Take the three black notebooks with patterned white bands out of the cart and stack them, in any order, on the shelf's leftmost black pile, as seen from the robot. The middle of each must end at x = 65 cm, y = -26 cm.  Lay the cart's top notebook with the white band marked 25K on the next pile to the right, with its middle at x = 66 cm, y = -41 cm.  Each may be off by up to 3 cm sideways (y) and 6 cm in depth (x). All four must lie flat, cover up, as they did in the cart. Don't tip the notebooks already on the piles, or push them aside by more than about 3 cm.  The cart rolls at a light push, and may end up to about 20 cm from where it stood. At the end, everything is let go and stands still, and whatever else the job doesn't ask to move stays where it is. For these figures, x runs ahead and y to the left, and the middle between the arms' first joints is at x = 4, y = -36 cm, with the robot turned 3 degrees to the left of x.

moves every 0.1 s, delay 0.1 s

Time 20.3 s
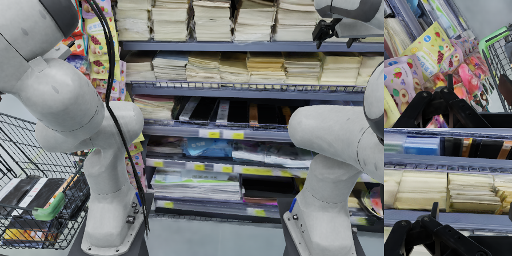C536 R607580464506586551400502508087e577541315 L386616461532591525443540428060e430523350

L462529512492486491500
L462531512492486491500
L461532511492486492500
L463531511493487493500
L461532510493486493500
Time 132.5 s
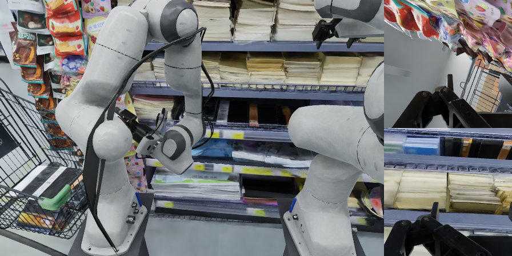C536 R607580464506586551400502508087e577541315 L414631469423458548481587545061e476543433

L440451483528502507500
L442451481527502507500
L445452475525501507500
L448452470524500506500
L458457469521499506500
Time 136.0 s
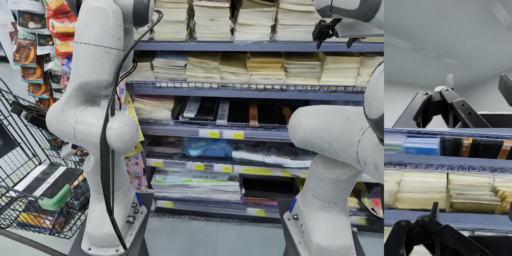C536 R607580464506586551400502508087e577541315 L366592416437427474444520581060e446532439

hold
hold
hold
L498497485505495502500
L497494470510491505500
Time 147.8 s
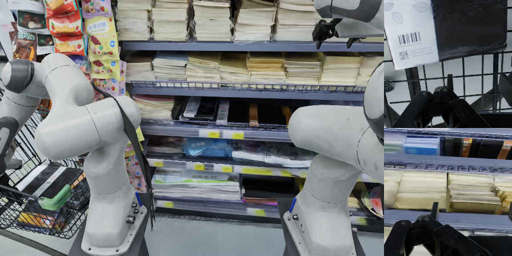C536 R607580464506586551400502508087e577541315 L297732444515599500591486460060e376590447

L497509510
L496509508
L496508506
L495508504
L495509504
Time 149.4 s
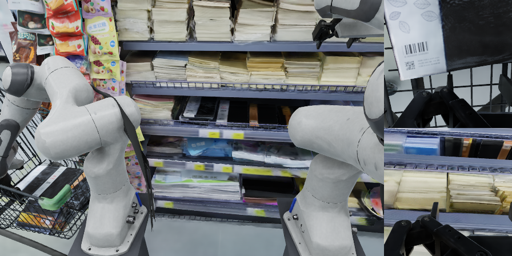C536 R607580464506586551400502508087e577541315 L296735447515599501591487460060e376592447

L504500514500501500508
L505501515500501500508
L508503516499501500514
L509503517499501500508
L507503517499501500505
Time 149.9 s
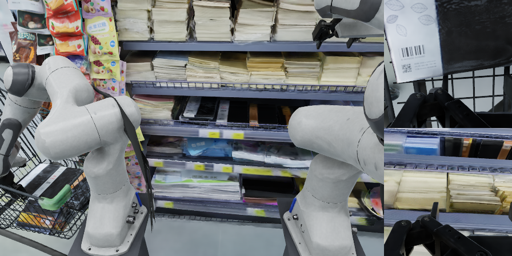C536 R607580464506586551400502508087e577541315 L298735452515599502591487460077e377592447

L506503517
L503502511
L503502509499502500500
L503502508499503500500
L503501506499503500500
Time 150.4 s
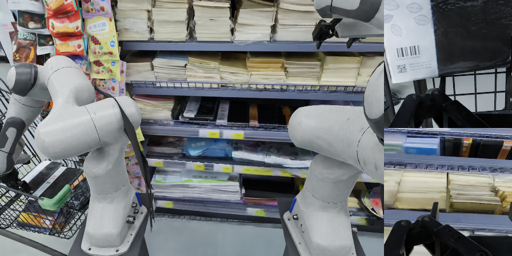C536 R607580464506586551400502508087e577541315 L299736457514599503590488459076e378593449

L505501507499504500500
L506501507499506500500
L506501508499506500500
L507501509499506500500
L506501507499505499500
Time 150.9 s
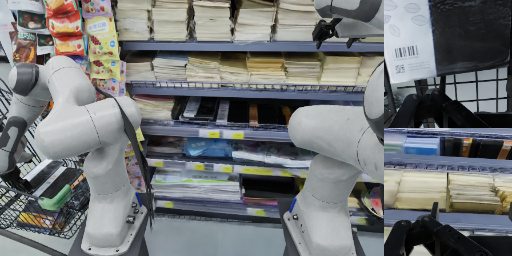C536 R607580464506586551400502508087e577541315 L299736459514599502590489457076e379593449

L507500506499505499500
L507500506499505499500
L507500506499505499500
L507500506499504499500
L507500506499504499500
L507500507499504499500
L507500507500503498500
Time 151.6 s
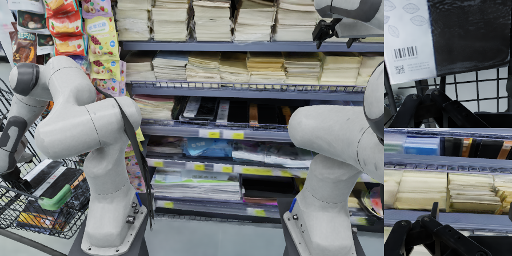C536 R607580464506586551400502508087e577541315 L299736458513599501589489456076e379593450

L507500507500503498500
L507500507500502498500
L507500507
L507500507
L507500507
L506501505501502498500
L504501502501503498500
L503502499501503498500
L502502497501503498500
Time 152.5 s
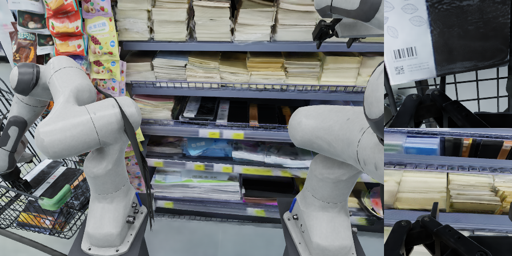C536 R607580464506586551400502508087e577541315 L299736458513599500588489455076e379593450

L501502495501503498500
L500502495
L500501496
L500501496
L500501496
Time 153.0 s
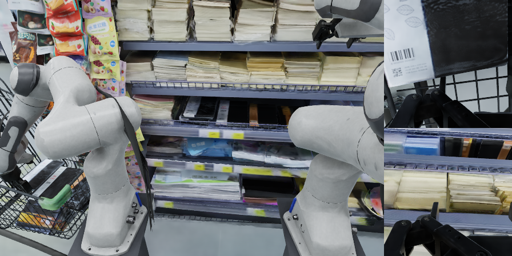C536 R607580464506586551400502508087e577541315 L299736458513599500587489453076e379594450

L500501496
L500501496
L500501496
L500501497
L500501497
L500501497
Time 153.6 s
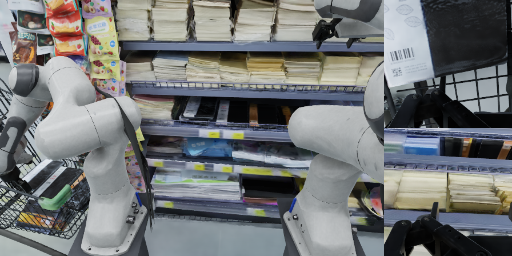C536 R607580464506586551400502508087e577541315 L299736458515599501587488452076e379594449

L500501498
L501501498
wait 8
L502501501
L504501504
L505500506
L507500509
L509500511
L509500511
L508500510
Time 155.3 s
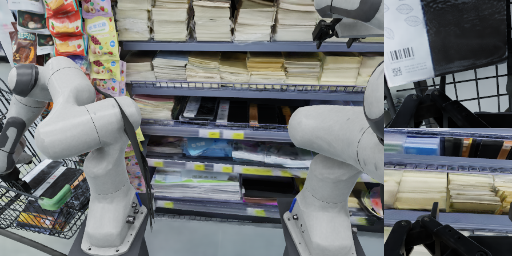C536 R607580464506586551400502508087e577541315 L299736458515599501587488452076e378594449

L508500509
L508500510
L508500509
L508500509
L507500509
L507500509
L507500509
L507500509
L507500509
L507500509
L507500509
L507500509
L506495510501503500495
L504490510501507500495
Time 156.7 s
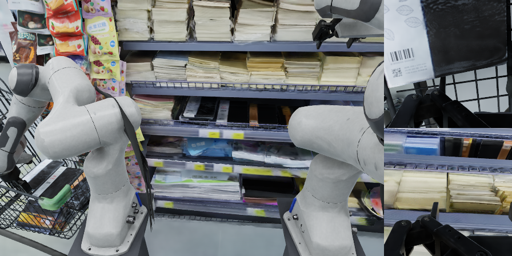C536 R607580464506586551400502508087e577541315 L299736458514599501587488452075e379594449

L506487511502507501492
L508485512503506502500
L511482515505504504492
L512481518507503507500
L514478522508502509492
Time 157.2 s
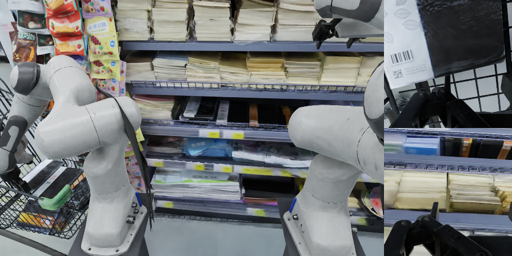C536 R607580464506586551400502508087e577541315 L299735458511599501585491448062e380592450

L516477525509501510500
L514476526510501510492
L513476527511502510500
L511474528511502509492
L510474528512503509495
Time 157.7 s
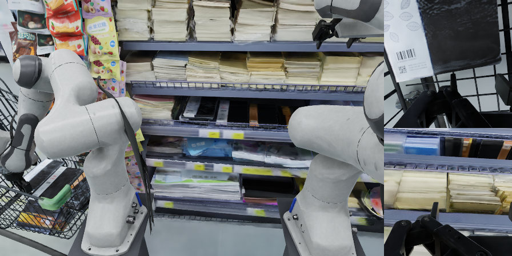C536 R607580464506586551400502508087e577541315 L300733459496600507585507448052e383587452

L507473526511502510492
L500500500500500500495
L500500500500500500500
hold
hold
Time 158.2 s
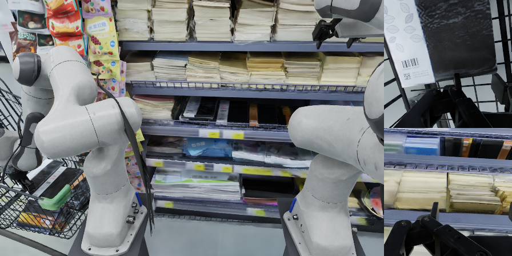C536 R607580464506586551400502508087e577541315 L301732461492599510584512447043e384585453

hold
L495497496498497493495
L492494493496496488495
L489492490495495485500
L488494491496496490500
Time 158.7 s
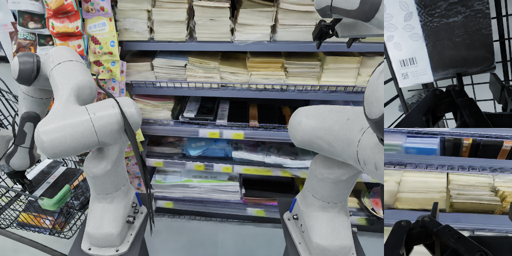C536 R607580464506586551400502508087e577541315 L302731460503600507586501449038e382585452

L485498494496496493500
L487502498496496494500
L487504501496496494500
L486503502496497495500
L486502504497498497500
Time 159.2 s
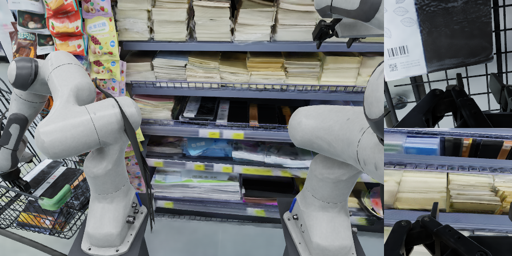C536 R607580464506586551400502508087e577541315 L301734457514599503588489454038e380589450

L487502506
L489502507
L491502505
L492502504
L492502503
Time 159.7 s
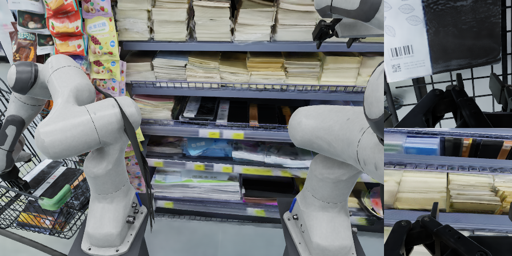C536 R607580464506586551400502508087e577541315 L300734458516599502588487455038e379592449

L493502503
L493502502
L493502502
L494501502
L495501501
L500500500
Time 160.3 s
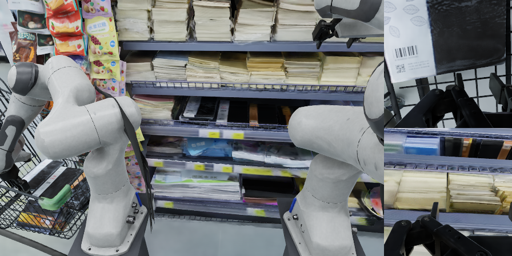C536 R607580464506586551400502508087e577541315 L299734458515599502588487455038e379593449

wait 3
L504499505
L507499509499501502500
L507499509
L509497509
L511495510501501503500
L511492512502500503500
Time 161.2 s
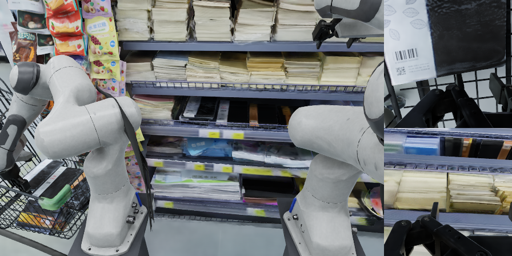C536 R607580464506586551400502508087e577541315 L299734459514599500588488454038e380593450

L512489513503500503500
L512487514505500503500
L512484515506499504500
L512482515507500504500
L512479515508500504500
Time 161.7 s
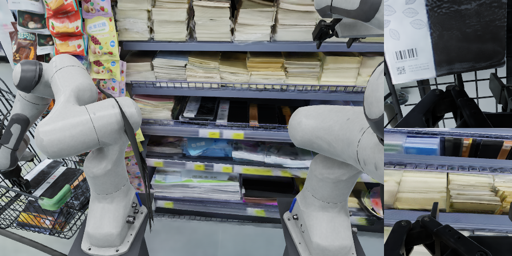C536 R607580464506586551400502508087e577541315 L299734459509600500589492455038e381592451

L511480515507501503500
L511480515507501501500
L510481516506501501500
L509481516506501501500
L508482516506501501500
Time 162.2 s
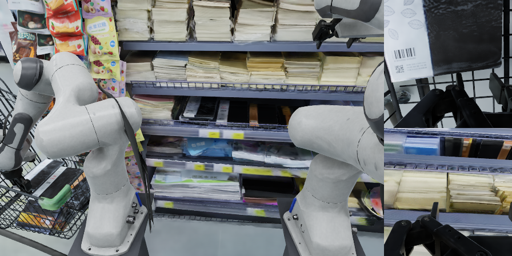C536 R607580464506586551400502508087e577541315 L300734459508600501589494455038e382590452

L508482516506501501500
L508482516505501500500
L508483516505501500500
L507485516505501499500
L507487517504501499500
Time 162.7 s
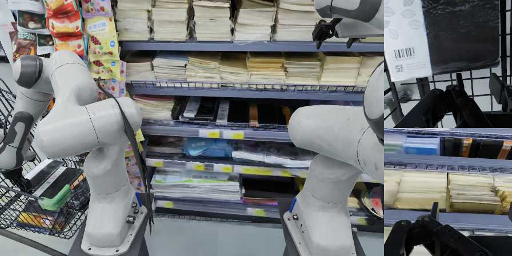C536 R607580464506586551400502508087e577541315 L300732459506600502589495455038e383588452

L506489517504501499500
L506491517504501499500
L506492516504501499500
L506493516504501499500
L506494516504501499500
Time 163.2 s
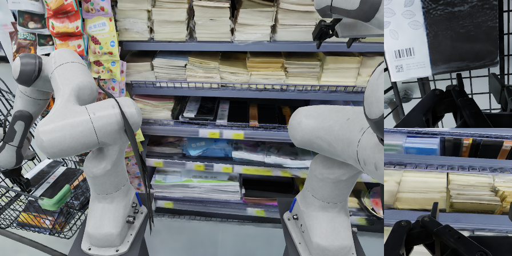C536 R607580464506586551400502508087e577541315 L300730459506600503589496454038e383587452

L506494516504501499500
L506494516503501499500
L506494516503501499500
L506494516503501499500
L506494516503501499500
L506494516503501499500
L506494516503501499500
L505492517505501501500
L505490519507501504500
L503488520509500507493
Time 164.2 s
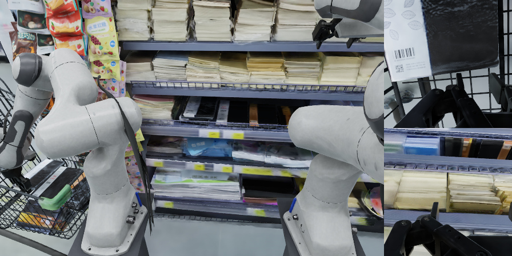C536 R607580464506586551400502508087e577541315 L300731459505600504589498454038e383586452

L502485521510500510493
L502484521511501512491
L503484521512501513500
L502483521513501514493
L502484521514500514500
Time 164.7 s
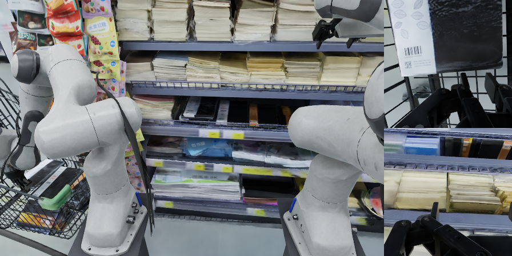C536 R607580464506586551400502508087e577541315 L299729460486598513588518455027e383581452

L501485521515500514492
L499486519515500514500
L497488517515499513494
L495490518515498513500
L495491518512500509500
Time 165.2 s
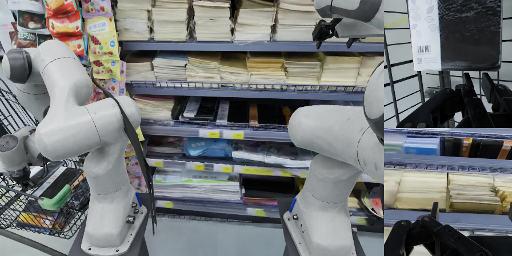C536 R607580464506586551400502508087e577541315 L300727460467591525584540463017e381578449

L494491519510502505500
L494492519507503502500
L494492519506502502500
L494492519506502501500
L494492519506502501500
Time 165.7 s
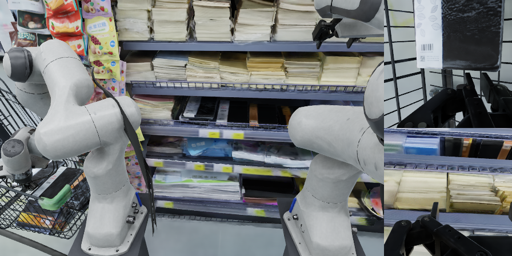C536 R607580464506586551400502508087e577541315 L300727460464589527583544465017e382577449

L494492519506503501500
L494492519506503501500
L494492519506503501500
L494492519506503501500
L494492519506503501500
L494492519506503501500
L494492519506503501500
L500500500500500500500
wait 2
L497499501
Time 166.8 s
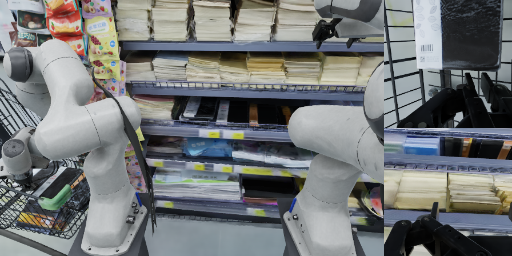C536 R607580464506586551400502508087e577541315 L301727460464590526583543464017e382577450

L495498503
L495498503e498500499
L495498503e498500498
L496499502
L496499502
L496502503
L498505503
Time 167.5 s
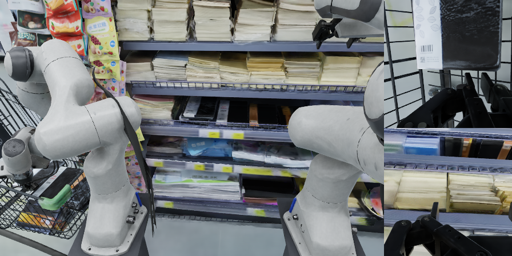C536 R607580464506586551400502508087e577541315 L301727460464590526582544464017e382577450

L497506498
L496506494
L493504493499508502500
L490501492497515505500
L490500491494522507500
L491499487491525508500
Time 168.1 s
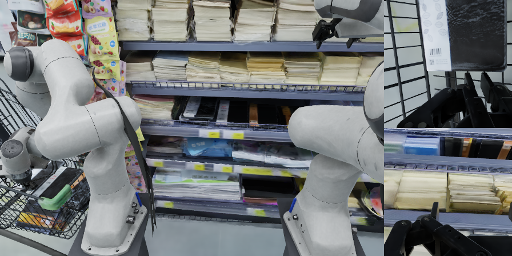C536 R607580464506586551400502508087e577541315 L299726463464588531577547457017e383577450

L492500485489526508507
L492500484488527508507
L492501486488527508514
L492502487488527509509
L493503489489528509516
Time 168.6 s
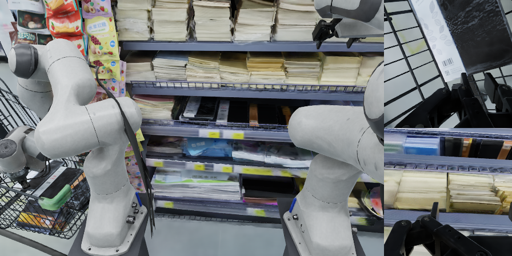C536 R607580464506586551400502508087e577541315 L296723465465587535555550432033e385577452

L493505490489528509509
L494507491488528509516
L495508491488527509509
L495510493488527509517
L495511495488527510510
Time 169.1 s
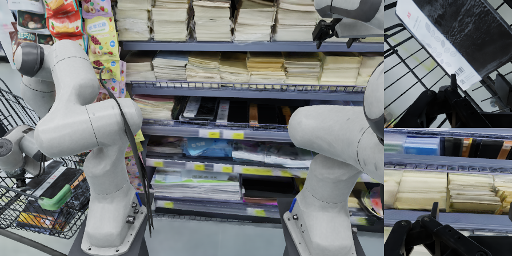C536 R607580464506586551400502508087e577541315 L295722469468586539524547415054e388579454

L495513495489526509517
L496514494490523509509
L495514492490520508507
L494513487492514506500
L494512487492513505505
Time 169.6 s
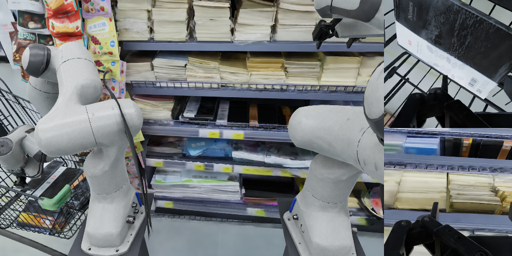C536 R607580464506586551400502508087e577541315 L297724474471586541498542409072e390582457

L495513486492514505505
L495513487492515506500
L495513487492515506500
L495512485493511504500
L494510484494507503500
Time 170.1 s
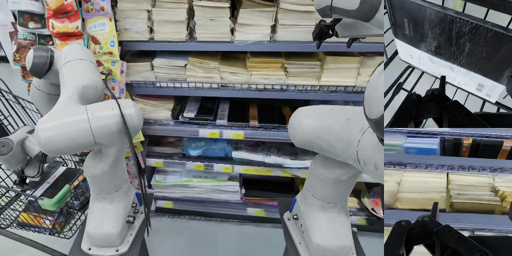C536 R607580464506586551400502508087e577541315 L298725476473587542483538409077e392584458

L493509482495505502500
L492508482495504502500
L492507481495503502500
L492507481496503502500
L493507484496502502500
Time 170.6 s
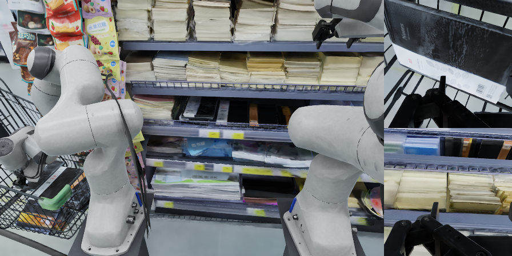C536 R607580464506586551400502508087e577541315 L297726474473587541480536409077e392585458

L496506490
L498503496
hold
hold
L499498500
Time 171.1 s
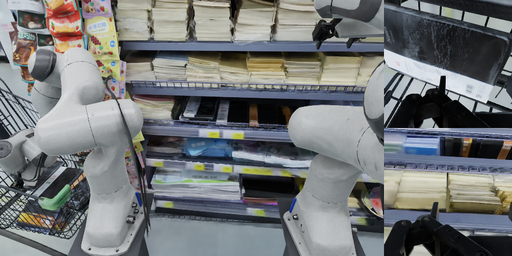C536 R607580464506586551400502508087e577541315 L296728472473588539478534408077e391587458

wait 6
L502503501
L504507501500499499500
L504507501
L505509501
L505511501
L504511501
L503512501
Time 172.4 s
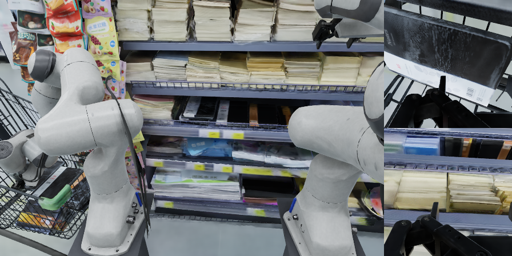C536 R607580464506586551400502508087e577541315 L297729472474588539478534408077e391588458

L502512502
L501512502
L500512503
L499510502
L499508501
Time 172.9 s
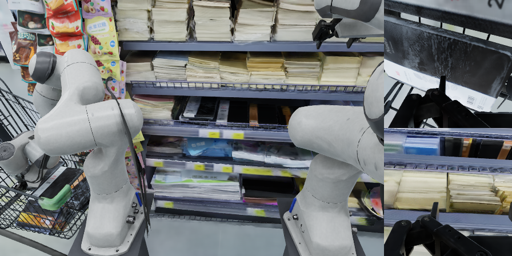C536 R607580464506586551400502508087e577541315 L299732473475588539478534409077e391589458

L498506500
L499506500
L499506500
L499506500
L499506500
L500506500
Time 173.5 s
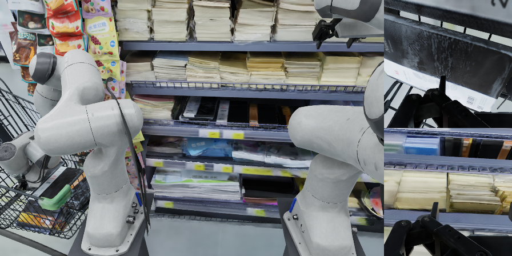C536 R607580464506586551400502508087e577541315 L298732473473588539479534408077e391590458

L501506500
L502506499
L502505499
L502505499
L502505499
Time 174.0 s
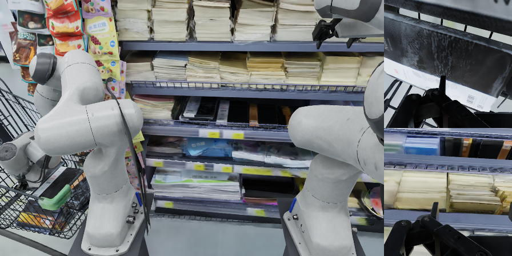C536 R607580464506586551400502508087e577541315 L297732473472588539479534408077e391590458

L501505497
L500504495
L500506495
L500507495
L500507496
L501507496
L501507496
L502507496
L502507496
L502507496
L502507496
L502507496
L502507496
L502507496
L502507496
L502507496
L502507496
L504504501
L506502507
L508500509
L509498512
L509493512
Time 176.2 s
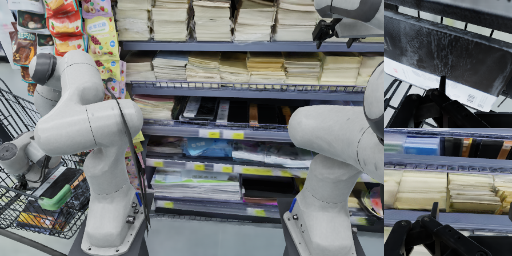C536 R607580464506586551400502508087e577541315 L297732473472588538479533408077e391590458

L510489514
L511485516502500498500
L513482518502500498500
L514478519503500497500
L516474519503500497500
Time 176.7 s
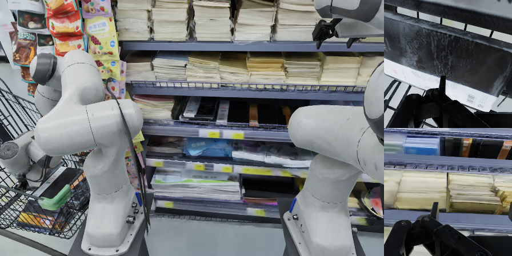C536 R607580464506586551400502508087e577541315 L297732473471588537479532407077e392590459

L517471519504500497500
L518468518504500497500
L519466518504501497500
L521465518504501497500
L523464517504501496500
